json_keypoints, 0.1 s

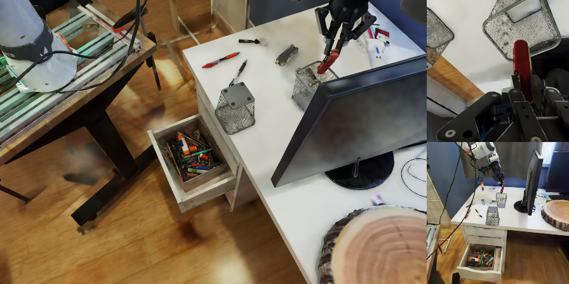R 567 468 205, 24 -44 -87, 79 60 -8, 19. Camera 680 -92 681, -30 35 -89, 75 67 1
{"arm": {"points": [537.8, 520.9, 308.9, 551.2, 456.3, 206.8, 582.3, 479.9, 203.5]}}

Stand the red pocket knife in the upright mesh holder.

{"arm": {"points": [537.8, 515.2, 275.2, 558.4, 456.6, 172.1, 574.3, 468.6, 170.4]}}
